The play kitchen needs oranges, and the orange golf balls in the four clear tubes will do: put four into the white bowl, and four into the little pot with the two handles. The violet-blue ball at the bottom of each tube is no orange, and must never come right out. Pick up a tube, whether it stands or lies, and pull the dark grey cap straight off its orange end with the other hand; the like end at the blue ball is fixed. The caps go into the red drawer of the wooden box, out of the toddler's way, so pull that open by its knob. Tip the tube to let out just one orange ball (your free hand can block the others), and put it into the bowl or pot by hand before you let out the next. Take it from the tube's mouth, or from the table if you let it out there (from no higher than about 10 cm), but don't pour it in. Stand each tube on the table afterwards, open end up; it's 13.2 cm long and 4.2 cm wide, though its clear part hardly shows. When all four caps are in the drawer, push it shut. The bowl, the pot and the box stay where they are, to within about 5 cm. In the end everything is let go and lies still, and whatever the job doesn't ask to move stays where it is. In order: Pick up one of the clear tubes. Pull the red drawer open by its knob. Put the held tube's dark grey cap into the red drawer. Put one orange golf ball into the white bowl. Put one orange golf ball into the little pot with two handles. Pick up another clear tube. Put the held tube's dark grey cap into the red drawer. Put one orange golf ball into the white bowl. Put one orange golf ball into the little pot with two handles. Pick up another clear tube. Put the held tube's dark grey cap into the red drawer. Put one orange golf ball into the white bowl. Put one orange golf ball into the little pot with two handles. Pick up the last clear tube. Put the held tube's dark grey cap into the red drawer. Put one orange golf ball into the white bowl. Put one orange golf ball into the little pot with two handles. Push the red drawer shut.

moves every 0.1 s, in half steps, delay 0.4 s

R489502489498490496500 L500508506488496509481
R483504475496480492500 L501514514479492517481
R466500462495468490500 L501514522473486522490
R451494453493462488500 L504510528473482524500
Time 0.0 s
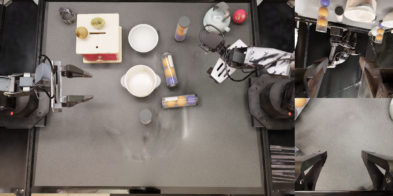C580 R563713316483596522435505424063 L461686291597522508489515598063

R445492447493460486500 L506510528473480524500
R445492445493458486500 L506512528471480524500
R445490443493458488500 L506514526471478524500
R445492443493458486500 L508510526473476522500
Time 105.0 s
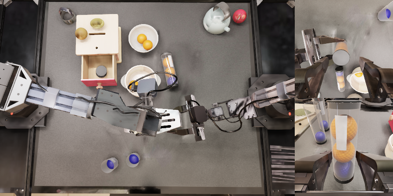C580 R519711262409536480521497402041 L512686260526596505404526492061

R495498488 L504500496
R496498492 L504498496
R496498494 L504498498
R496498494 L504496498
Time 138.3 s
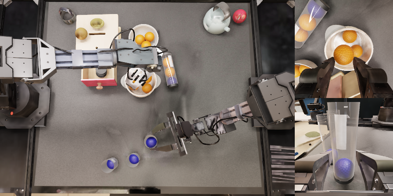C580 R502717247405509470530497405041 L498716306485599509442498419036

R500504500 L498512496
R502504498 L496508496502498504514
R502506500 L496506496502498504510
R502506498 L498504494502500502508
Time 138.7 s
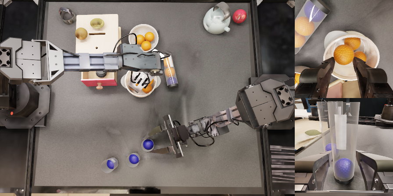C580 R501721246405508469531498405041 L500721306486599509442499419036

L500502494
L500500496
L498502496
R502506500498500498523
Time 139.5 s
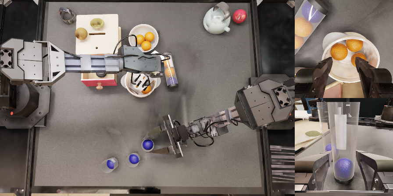C580 R501722246405508469531498405043 L500722305486598510442500419045

R498492500
R498492500
R500494500 L500484502
R498494502 L498470502
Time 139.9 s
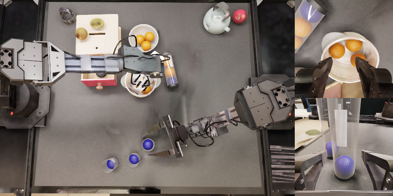C580 R501723246405509469531497405063 L499722305485598510442500419045

R516488507 L492442502498502498516
R533484512 L492418504500506494516
R552484527498504492492 L499416488499520486509
R560488539495506482492 L504428470497532482500
R553492549490510471495 L505450454497540480500
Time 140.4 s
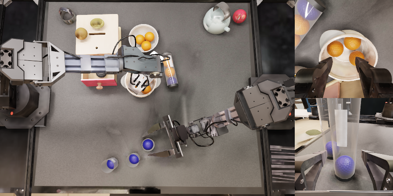C580 R502722246405509469531497405063 L497720305483598510442498418052

R542496560490514463500 L505466444497542482500
R530500570488520459500 L504476440499542482500
R526502573488522459500 L504480440499542482500
R526504571488524461500 L504480440499544482500
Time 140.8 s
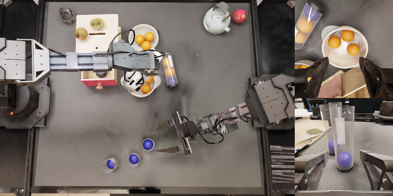C580 R511719249406515470529491405055 L497709302492599511430502428061

R526508571490524459500 L505482442499544482500
R524504569488526461500 L504484440501542482500
R522504569488528461500 L505482442501542482500
R522506569488528463500 L505478442501542482500
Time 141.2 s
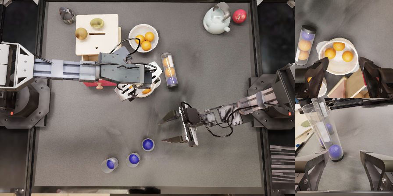C580 R515717260409535478514477404055 L497706291504599510415508448061

R518506567488530463500 L505474444501542482500
R512500567488530467500 L505472450501538482500
R510498566488530467500 L505472456501534484500
R510498566486532469500 L504480472501522490500
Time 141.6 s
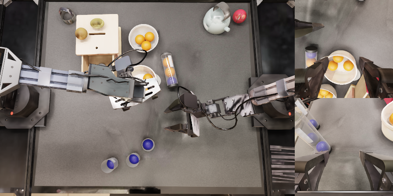C580 R519716270417554488493467406055 L497704281515599508406517471061

R508498562486534469500 L503486488500510494500
R508498562486534469500 L502492496
R506496562486534471500 L504492500
R506496562486532471500 L504492500
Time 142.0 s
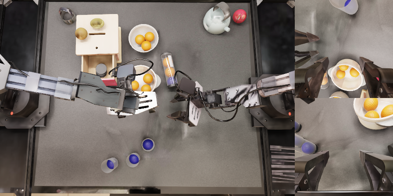C580 R522716280428569497469464412055 L497701273524597505404525490061

R506496560482530473500 L504494500
R503498558479532475500 L504492500
R503500556477532475500 L502496500
R503504554477532475500
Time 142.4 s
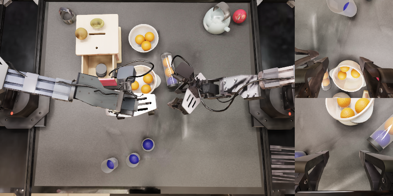C580 R524715289442582502446463425055 L497701273525597505404525491061

R505506554477532475500
R505510552477534475500
R503510550477532477500
R500508536485522485500
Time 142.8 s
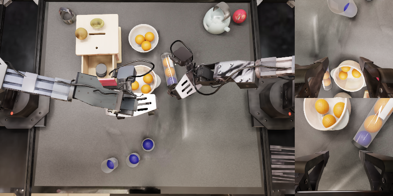C580 R526714297453588501429463440055 L497700273525597504404526492061

R500512532487520487500
R498512530485520487500
R500512532485520487500
R500510530489514489500
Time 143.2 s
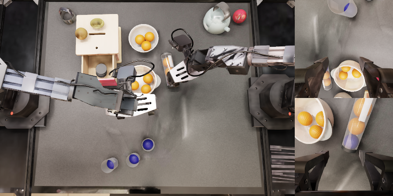C580 R527714305466594496414467461055 L497700273526597504404526492061

R497512522491512490500
R495512518492510492500
R497514516492510492500
R497512520494510492500
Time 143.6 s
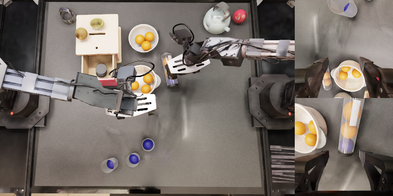C580 R527715309471595492409470472055 L497700273526597504404526492061

R497512520494510492500
R497512520494510492500
R497510516496508496500
R499508512496504498500
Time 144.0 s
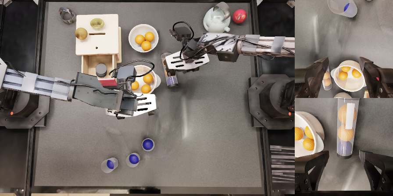C580 R527716310474596490406473478055 L497700273526597504404526492061

R497506510
R497508510
R499508510
R499506510
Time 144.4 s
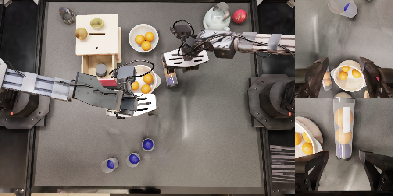C580 R527717311476596488405475483055 L497700273526597504404526492061

R498504508
R498502504
hold
hold
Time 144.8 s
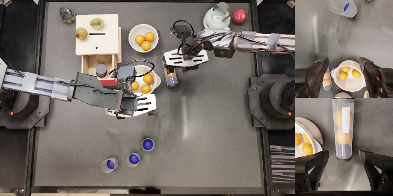C580 R527717312477596487405475484055 L497700273526597504404526492061

hold
hold
hold
R498510500
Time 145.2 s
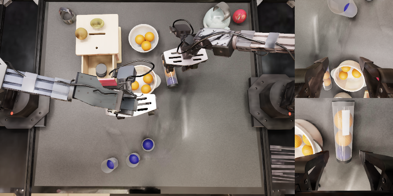C580 R527718313477596487405475484055 L497700273526597504404526492061

R494520500
R490530501
R490534499
R488538497
R490540495
R492536494
R494534494
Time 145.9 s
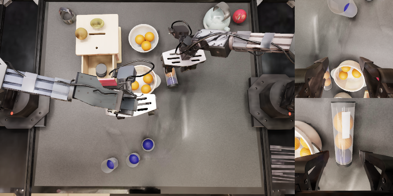C580 R526722313477596487405475484055 L497700273526597504404526492061

R496520492
R500510492
R500504492
R501504490
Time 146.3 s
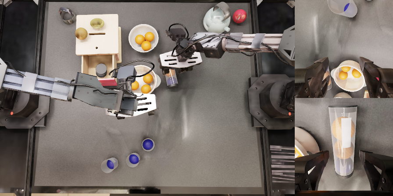C580 R524728314476596487404475485055 L497700273526597504404526492061

R502502492
R502502492
R502502492500500500460
R502502492500498498460
R504502496500500498460
R504500496500500498460
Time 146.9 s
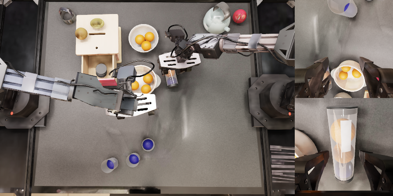C580 R524729314476596488404475485055 L497700273526597504404526492061

R502500498500500500460
R504502496
R506486496502498500490
R508470496504496502490
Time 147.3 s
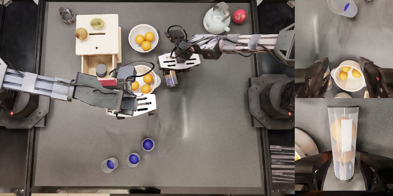C580 R523729313476596488405475484042 L497700273526597504404526492061

R517462487513486511490
R525456483521476519490
R527462478525470523490
R522466473527468524490
R520472467527468524490
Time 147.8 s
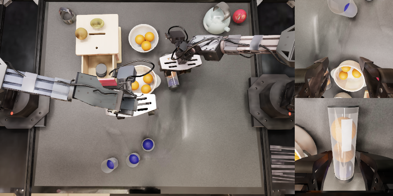C580 R526727311477597489405475481042 L497700273526597504404526492061

R516472465527466524490
R512476461525466523490
R508478461525466523490
R504482462525466523490
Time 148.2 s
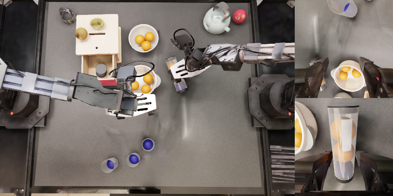C580 R531722306466594498415468459042 L497700273526597504404526492061

R502482460525464523490
R497482456523464525490
R497482454521464525490
R493484452520464527490
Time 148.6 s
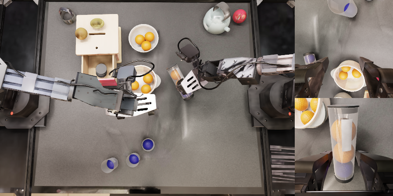C580 R533719298454589503430466437042 L497700273526597504404526492061

R493486450520464527490
R487486451518464529490
R487486451518464529490
R483486451516466529490
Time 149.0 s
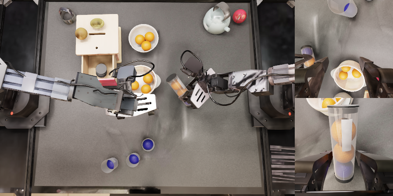C580 R534717289442581503451467419042 L497700273526597504404526492061

R481486449516468529490
R481490447516470529490 L508486496
R479494447514470529490 L511474489
R475494453514474529490 L523458477
